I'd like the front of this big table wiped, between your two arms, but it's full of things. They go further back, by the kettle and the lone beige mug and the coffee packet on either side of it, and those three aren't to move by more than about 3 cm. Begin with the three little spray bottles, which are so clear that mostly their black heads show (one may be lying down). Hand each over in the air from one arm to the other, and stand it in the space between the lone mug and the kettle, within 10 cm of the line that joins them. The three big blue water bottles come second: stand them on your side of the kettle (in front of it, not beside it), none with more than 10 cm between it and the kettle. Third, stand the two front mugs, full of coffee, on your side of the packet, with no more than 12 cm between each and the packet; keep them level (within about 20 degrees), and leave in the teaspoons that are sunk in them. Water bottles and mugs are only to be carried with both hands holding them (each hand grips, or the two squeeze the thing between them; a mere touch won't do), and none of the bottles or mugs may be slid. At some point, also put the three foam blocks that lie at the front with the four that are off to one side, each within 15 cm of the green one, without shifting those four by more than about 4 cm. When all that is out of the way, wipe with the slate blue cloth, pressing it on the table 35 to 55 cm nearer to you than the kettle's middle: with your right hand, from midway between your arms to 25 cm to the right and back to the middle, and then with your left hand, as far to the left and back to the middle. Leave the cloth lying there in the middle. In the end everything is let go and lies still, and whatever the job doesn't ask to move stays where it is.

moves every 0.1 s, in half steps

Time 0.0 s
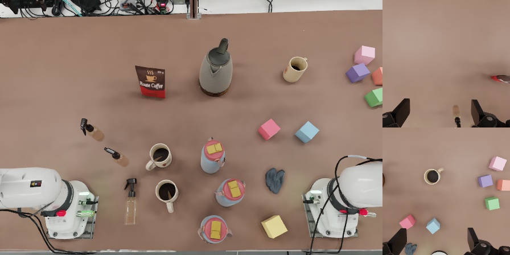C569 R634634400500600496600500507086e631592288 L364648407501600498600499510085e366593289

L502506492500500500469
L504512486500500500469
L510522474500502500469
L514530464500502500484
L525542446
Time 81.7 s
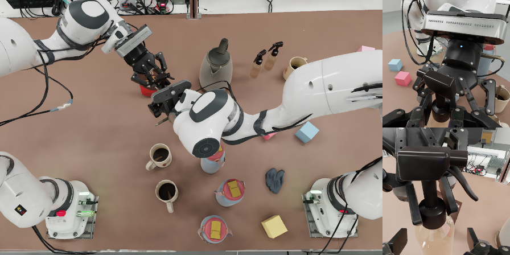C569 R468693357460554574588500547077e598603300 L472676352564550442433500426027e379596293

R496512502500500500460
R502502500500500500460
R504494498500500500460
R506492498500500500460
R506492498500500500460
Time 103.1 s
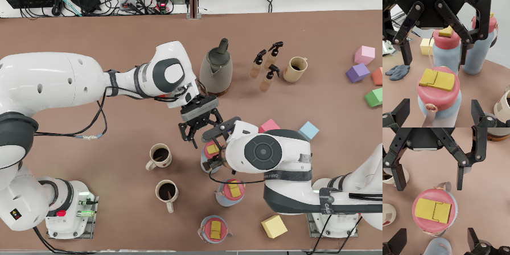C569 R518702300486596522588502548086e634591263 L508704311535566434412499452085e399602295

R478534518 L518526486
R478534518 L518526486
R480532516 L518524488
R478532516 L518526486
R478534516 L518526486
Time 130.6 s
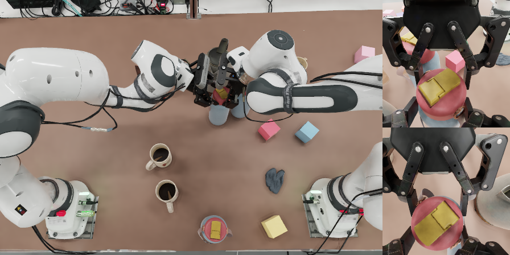C569 R526708360472596505516499599066e621592284 L520709361574566490485502401065e399604301

R480504504498500508490 L504506494494502496490
R480508504498500508490 L504508494
R480508502498500508490 L504508494
R480508502500500506490 L504508494
R480508502 L504508494
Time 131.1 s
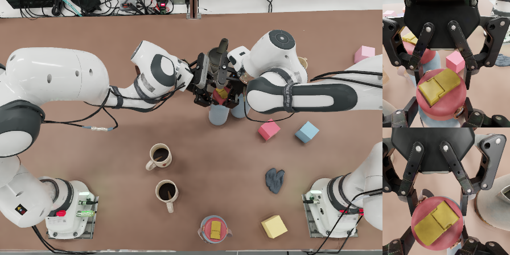C569 R526709360471596505515499599066e622592284 L520709361575565490486501401065e399604301

R480508502 L504508492
R480508502 L504508492
R480508502 L504508492
R480508502 L504508492
R480508502 L504508492
R490504502500500502521 L502504496498502500520
R500500502500500500521 L502500500500500500520
R500500500500500500521 L502500500500500500520
R502500500500500500514 L500500500500500500516
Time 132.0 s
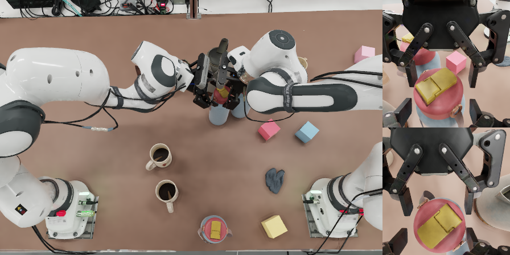C569 R526708360471596505515499599085e622592284 L520709361575566490486502401083e399604301

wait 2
R504494498 L492496502
R506488498 L488492504
R512468496 L472480506
R518450494 L458468506
R524418490 L436446505
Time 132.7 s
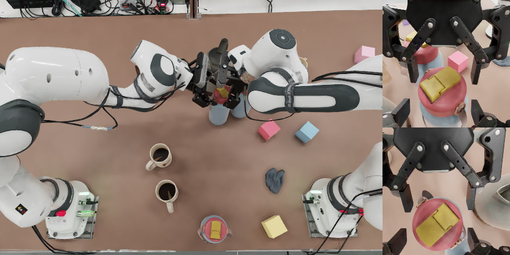C569 R527707361471596507516498599086e623592283 L519708363575565492487502401085e398604300

R532392482 L418428499
R524402454496502502500 L416430463498508502500
R513426424496506504500 L421444427498510506500
R503456412498508502500 L431462409496512508500
R499480398498508502500 L443476391496512510500
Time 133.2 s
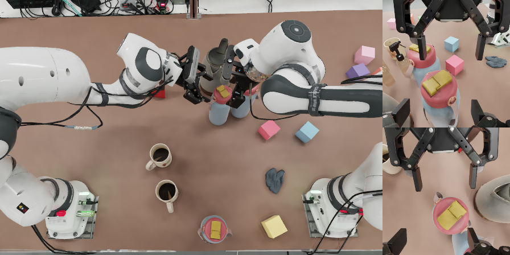C569 R527694353470595507519499598086e634591278 L512698360576564490484504401085e391599294

R499492394498508500500 L451482385496512512500
R499494404500508502500 L457486390496512512500
R497490406500508504500 L457488386496512512500
R497488406502510504500 L457488386496512510500
R499488410502510504500 L455488392496512510500
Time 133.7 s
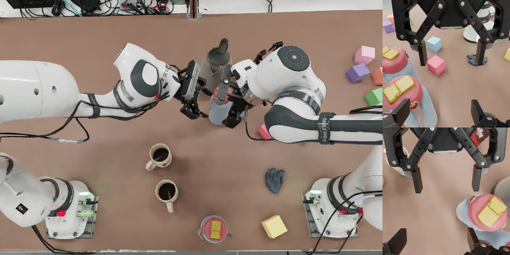C569 R524694336470595508525500597086e639591273 L511697343573566484476503403085e387595286

R499486408502510504500 L455488390496510510500
R499486406502510504500 L455486390496510510500
R499488412502508504500 L455488394498510510500
R499488412502508504500 L455488392498510510500
R497488410502508504500 L455490392498510510500
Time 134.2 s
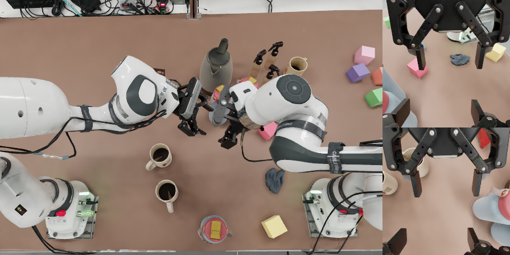C569 R520694319470595510531500595086e643591267 L510696326570568479469503405085e383593278

R497488414502508504500 L455490398498508510500
R495486410502510504500e532510460 L455492396498510510500
R493486408502510506500e530510460 L455492396498510510500
R495486414502510506500 L457494402498508510500
R497488414502510504500 L455494400498508510500
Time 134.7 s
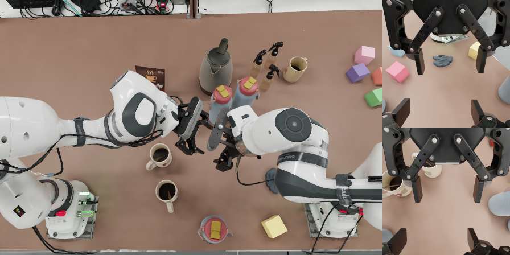C569 R517694301469594513537499593086e644592263 L508695309567570474461503408085e379592271

R499488414502510504500 L455494398498508510500
R499488420502510504500 L455494404498508510500
R499488418502510504500 L455494402500508510500
R501486416502512504500 L455494402500508510500
R503486420502510504500 L457494408500506510500
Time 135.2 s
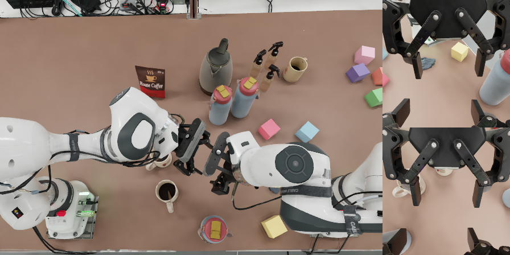C569 R514694285468593515542500591086e645593258 L507695291563572469454502411085e375592265

R505484418502510504500 L457496408500506510500
R507482416502512504500 L455496408502508508500
R509482420502512502500 L457498416502506508500
R513480414502512502500 L457498414502506508500
R515478412502510502500 L459496414502506508500
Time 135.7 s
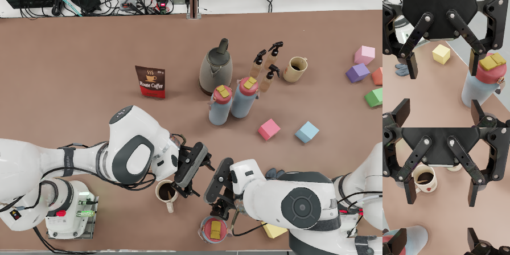C569 R514695269467592518548500588086e647594254 L506695274558573465447501415085e371592260

R513478416502510502500 L459496420502504508500
R517476412502510502500 L461496424502504508500
R521478408502512500500 L461498428502504508500
R521476414500512500500 L463498438504502508500
R523476416500510500500 L463498450504500508500
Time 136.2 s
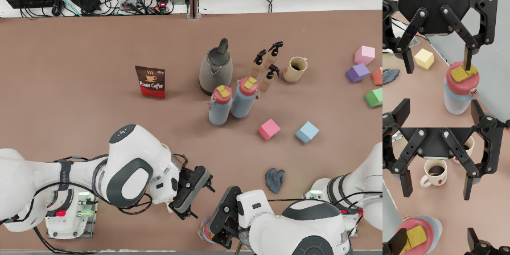C569 R515694252467592521553500585086e649596250 L505694258554574461441500419085e369592257

R525476426500510502500 L464500464504498506500
R525478434500508500500e532516476 L464500476504498506500
R523478448500508500500 L464500488504498506500
R520478456500506500500 L466500488504496506500
R518478464498506500500 L466500488504496506500
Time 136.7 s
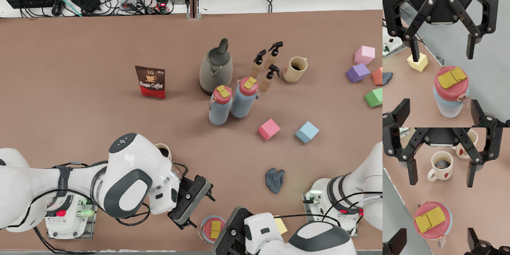C569 R518694242466591523556499583086e651597248 L504694253553575460440500420085e368592256

R516478468498506500500 L466500488504496506500
R516480472498506500500 L468500492504496506500
R516480472498506500500 L468498498504496506500
R516480474498506500500 L468498504504496506500
R516478474498506500500 L468498506504494506500
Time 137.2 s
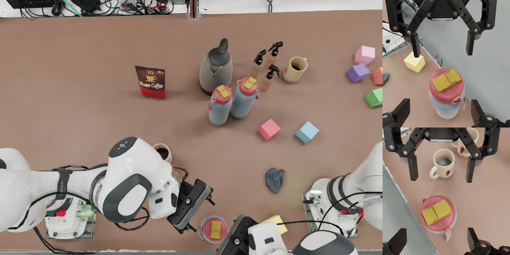C569 R519694238466591524557499582086e652597247 L504694250552575460439500421085e368592255

R516478474498506500500 L468500508504494506500
R514478480 L468500508504494506500
R512480484 L472498506504496504500
R512480490 L478496504
R510480492 L486494502
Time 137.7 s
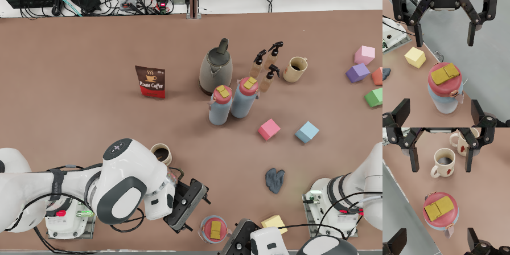C569 R520694236466591525558499581086e653598246 L501695251552577462441501419085e365593253

R510480492 L494496500
R510480492
R508480494
R506486496 L504502500
R502492500 L506502500
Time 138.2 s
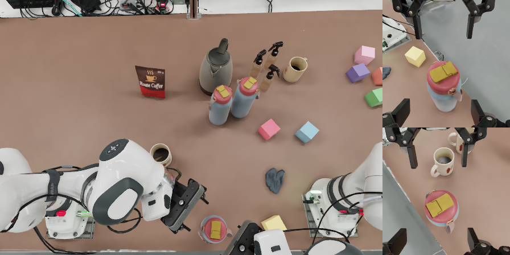C569 R521691235467591525560500580086e655599245 L499694251552577463441501419085e363593252

L506502500
R498502504 L506502500
R498504502 L506502500
R498504500 L506502500
R500504498 L506502498
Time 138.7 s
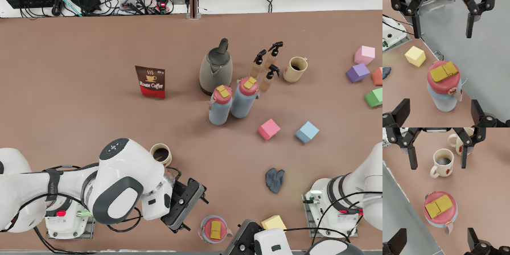C569 R521691235467591525560500580086e655599245 L499694251552577462441500419085e363593252

R500504496 L506502498
R500504496 L506502498
R500504496 L506502498
R500504496 L506502498
R500504496 L506502498
R500504498 L506500500
R500504498
R500504498
